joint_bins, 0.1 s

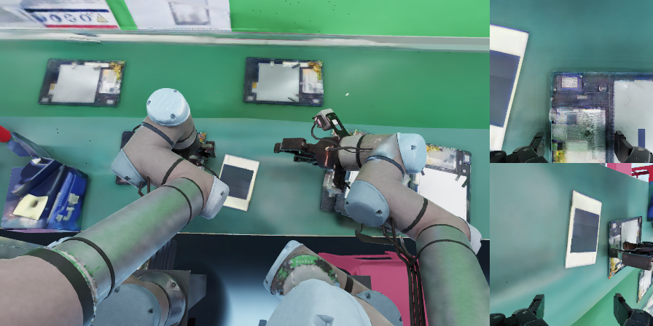R joints 58 -100 147 -123 -46 -28, 377 -90 95, 23 68 -69, 6 70 71, 78. L joints 60 -85 139 -143 -90 -29, 382 164 15, 0 0 -100, -1 100 0, 77. Camera 104 10 878, 29 1 -96, 3 -100 0

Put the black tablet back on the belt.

128 128 128 128 128 128 226 128 128 128 128 128 128 225
